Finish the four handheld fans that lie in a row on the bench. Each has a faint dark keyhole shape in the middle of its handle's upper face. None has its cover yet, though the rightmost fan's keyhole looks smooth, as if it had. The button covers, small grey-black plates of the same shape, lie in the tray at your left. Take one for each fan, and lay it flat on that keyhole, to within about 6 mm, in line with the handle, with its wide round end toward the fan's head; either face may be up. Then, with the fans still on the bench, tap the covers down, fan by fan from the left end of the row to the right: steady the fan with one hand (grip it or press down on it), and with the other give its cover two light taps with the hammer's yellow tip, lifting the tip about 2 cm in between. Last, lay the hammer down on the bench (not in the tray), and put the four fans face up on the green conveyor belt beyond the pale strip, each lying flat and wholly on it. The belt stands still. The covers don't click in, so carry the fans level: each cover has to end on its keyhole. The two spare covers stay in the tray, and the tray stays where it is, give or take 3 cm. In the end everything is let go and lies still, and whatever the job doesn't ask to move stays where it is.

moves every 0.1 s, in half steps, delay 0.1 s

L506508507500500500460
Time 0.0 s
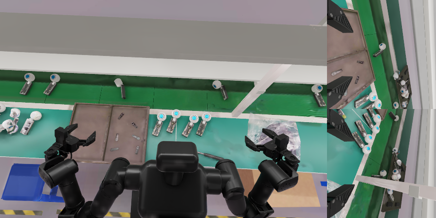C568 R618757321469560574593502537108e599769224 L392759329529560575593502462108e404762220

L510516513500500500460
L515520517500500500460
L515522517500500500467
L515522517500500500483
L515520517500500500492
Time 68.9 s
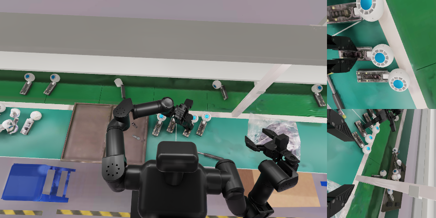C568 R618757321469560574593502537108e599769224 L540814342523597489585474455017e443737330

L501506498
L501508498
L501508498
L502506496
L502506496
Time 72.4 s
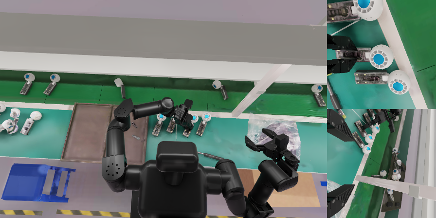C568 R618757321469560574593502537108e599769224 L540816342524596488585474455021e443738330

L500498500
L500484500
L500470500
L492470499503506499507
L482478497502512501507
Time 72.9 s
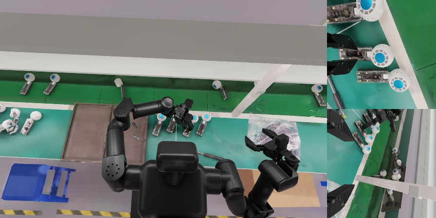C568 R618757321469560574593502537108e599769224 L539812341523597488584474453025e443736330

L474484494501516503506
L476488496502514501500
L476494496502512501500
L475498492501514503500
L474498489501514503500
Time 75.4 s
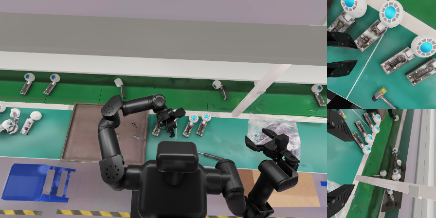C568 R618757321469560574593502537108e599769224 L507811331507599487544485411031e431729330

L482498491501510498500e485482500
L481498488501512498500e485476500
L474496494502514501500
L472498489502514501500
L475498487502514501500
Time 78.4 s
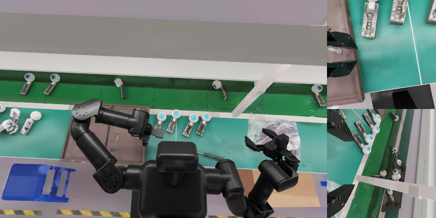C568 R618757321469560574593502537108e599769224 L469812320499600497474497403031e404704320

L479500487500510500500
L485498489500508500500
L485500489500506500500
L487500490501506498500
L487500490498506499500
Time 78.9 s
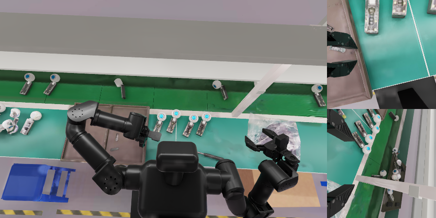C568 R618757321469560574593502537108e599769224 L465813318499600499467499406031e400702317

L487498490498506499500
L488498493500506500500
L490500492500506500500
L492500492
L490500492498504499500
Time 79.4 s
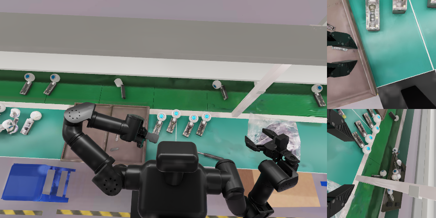C568 R618757321469560574593502537108e599769224 L462813317500600500462499408031e398700314

L492498492
L494498493500502500500
L496498494500504500500
L495500496
L494500493498502499500
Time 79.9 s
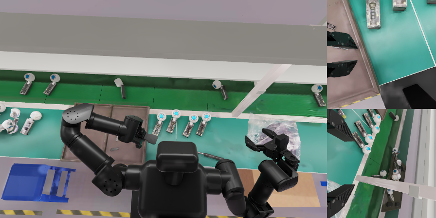C568 R618757321469560574593502537108e599769224 L460813316500600500459500409031e396699313

L494500493500504500500
L494498493
L496498494
L495498496499502497500
L496500494499504497500
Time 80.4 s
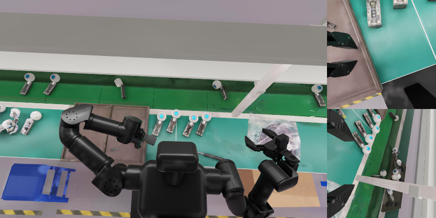C568 R618757321469560574593502537108e599769224 L459813316500600501457501410031e395698311

L494500493
L494500493499504502500
L498498495
L500498496
hold
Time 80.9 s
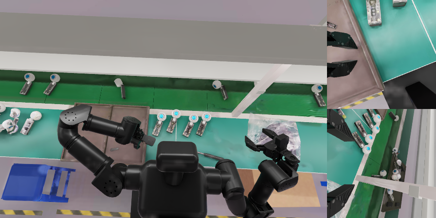C568 R618757321469560574593502537108e599769224 L458813315500600501455500411031e394697310

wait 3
L503500493498516499500
L503500486499532497500
L501500483500536500500
L499500482499534502500
L501502483499536502500
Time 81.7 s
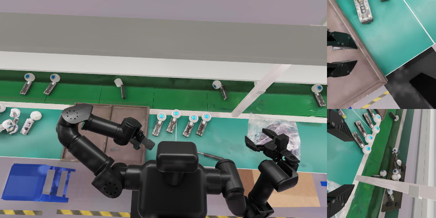C568 R618757321469560574593502537108e599769224 L459812313501600500434501425031e397692311

L501502483499536502500
L501500483499536502500
L500500485500536500500
L498500490500520500500
L498500490499518502500
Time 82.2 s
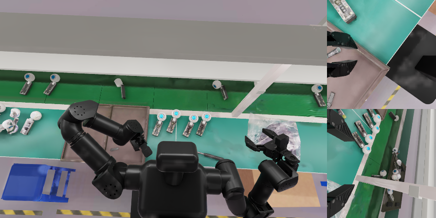C568 R618757321469560574593502537108e599769224 L460813310501600500416501446031e403686313

L502500490499524502500
L499500491499522502500e507496503
L500502494500520500500e502500501
L501502492498520499500
L499502491498518499500
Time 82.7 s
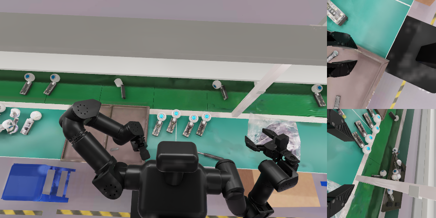C568 R618757321469560574593502537108e599769224 L461812307501600500407501464031e405684314

L500500496500516500500
L502500496500514500500
L502500496500514500500
L501500498500514500500
L501502498500514500500e499504502
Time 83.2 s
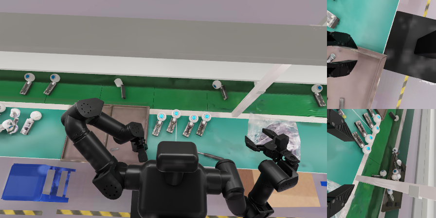C568 R618757321469560574593502537108e599769224 L461812305501600499402500480031e408682316

L503502499502514501500e497506501
L504500495500508500500
L503500493498508499500
L502500494500512500500
L502500496500514500500
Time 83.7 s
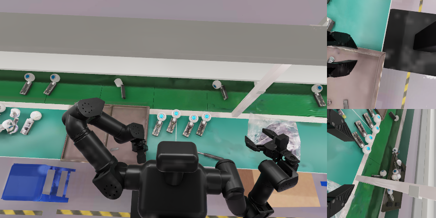C568 R618757321469560574593502537108e599769224 L461813305500600499401500489031e409682316

L502500494500514500500
L502500496501514498500
L502500496501510498500e492508499
Le490510498
L503502497
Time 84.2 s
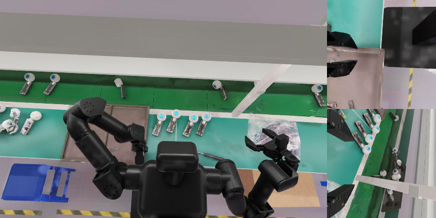C568 R618757321469560574593502537108e599769224 L461812304500600500400500500031e410682317

hold
hold
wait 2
L500500506500484500500
L497500512500470500500
L495500513500464500500
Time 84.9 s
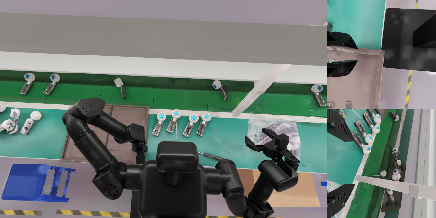C568 R618757321469560574593502537108e599769224 L462813304501600500400501492031e408683316

L495500511498464499500
L496500509498464499500e459530483
L495500513500464500500e461534484
L496500509500464500500
L497500507500466500500
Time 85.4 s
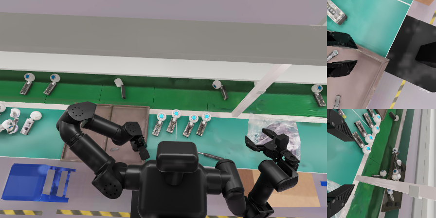C568 R618757321469560574593502537108e599769224 L460813308501600500408501460031e399689312

L498500504500480500500
L500500504498482499500
L500500506498476499500
L498500510500478500500
L500500506500480500500
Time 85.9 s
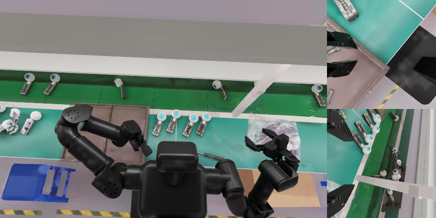C568 R618757321469560574593502537108e599769224 L459813310500600499421500439031e395694310

L500500506500480500500
L500498504501482498500
L500498504501484498500
L498500504500484500500
L500500504500486500500
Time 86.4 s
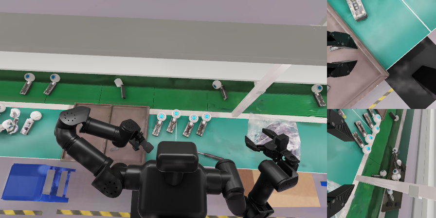C568 R618757321469560574593502537108e599769224 L459813312501600500431500428031e393697308

L501500503500486500500
L500500504500486500500
L500500504500486500500
L500500504500484500500
L500500504501484498500
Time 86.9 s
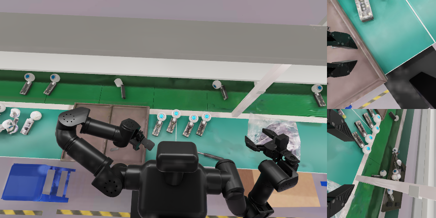C568 R618757321469560574593502537108e599769224 L458813313500600499442500418031e391700308

L500500506501486498500
L498500504498486499500
L498500506500486500500
L500500504500492500500
hold
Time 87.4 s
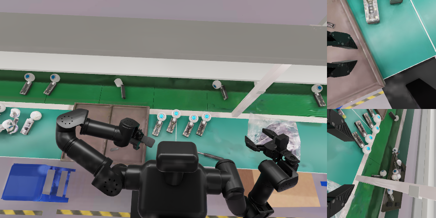C568 R618757321469560574593502537108e599769224 L458813314501600500452500413031e390703307

hold
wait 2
L494500510
L487500521500498500500
L482500527
L486500523
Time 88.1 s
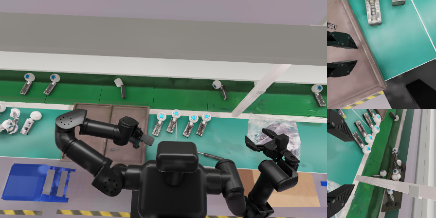C568 R618757321469560574593502537108e599769224 L457813316501600499452500412031e389702306

L487500521
L487500521502498501500
L489500517
L492500514
L492500514
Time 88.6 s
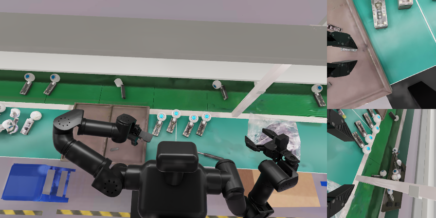C568 R618757321469560574593502537108e599769224 L454813321501600500453500412031e388701304

L490500513500498500500
L490500513
L493500512
L494500510
L494500508
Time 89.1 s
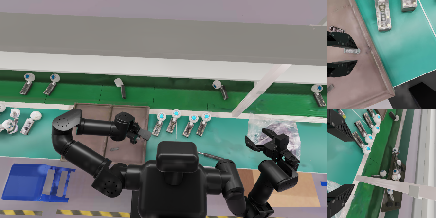C568 R618757321469560574593502537108e599769224 L453813323501600499453500412031e387701303

L494498508502498501500
L494498508
L494500508
L495500507
L495500507
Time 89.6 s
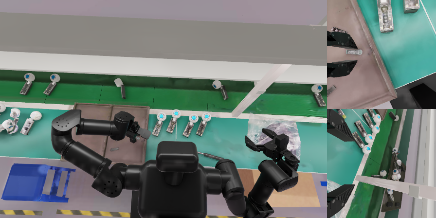C568 R618757321469560574593502537108e599769224 L452813325500600500454500411031e387701303

L495500507
L495500507
L495500507
L495500507500498500500
L495500507
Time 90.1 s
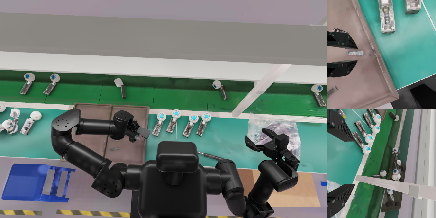C568 R618757321469560574593502537108e599769224 L451813327500600500454500411031e387701303

L497498507
L497498507
L496500505
L497500503
hold
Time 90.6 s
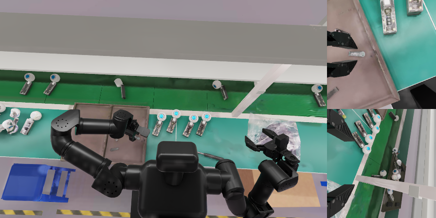C568 R618757321469560574593502537108e599769224 L450813327501600500455500411031e387701302

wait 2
L499502502
L499504502
L500506500
L502508501
L502508501500502500500
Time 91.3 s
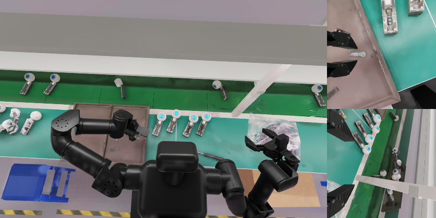C568 R618757321469560574593502537108e599769224 L450814328500600500455500411031e387701302

L502506501
L502506501
L500506500500504500500
L502506501
L500506500
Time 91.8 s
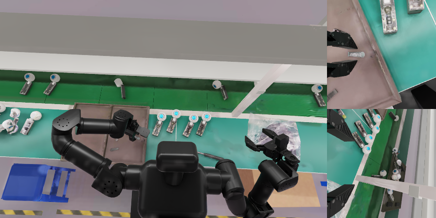C568 R618757321469560574593502537108e599769224 L450815328501600500453500412031e387701303

L500508500
L502508501
L502506501500502500500
L502506501
L502506501
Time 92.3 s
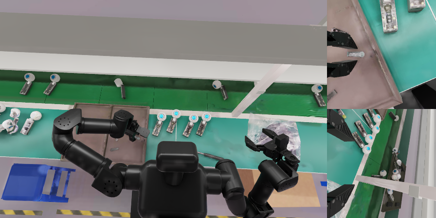C568 R618757321469560574593502537108e599769224 L450816328500600500453500412031e388702304

L502506501500504500500
L502506501
L500508500
L501508498
L502508501
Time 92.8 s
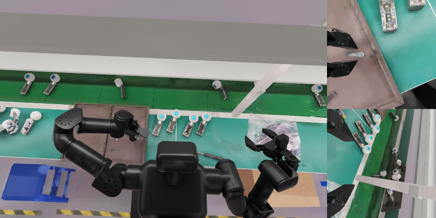C568 R618757321469560574593502537108e599769224 L450818328501600499451500413031e388702305

L502506501
L502506501
L502506501
L502506501
L502506501
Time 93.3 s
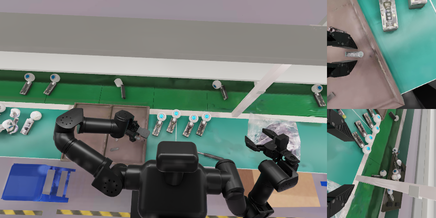C568 R618757321469560574593502537108e599769224 L450819328500600499451500413031e389703305

L502504501
L502504501
L504506502
L502508501
L502506501
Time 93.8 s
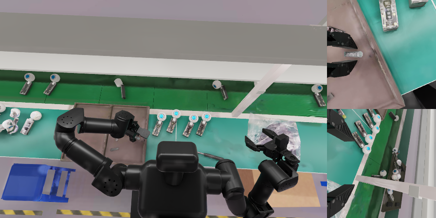C568 R618757321469560574593502537108e599769224 L450820328500600499451500413031e389703306

L502506501
L502506501
L502506501
L500500500
hold
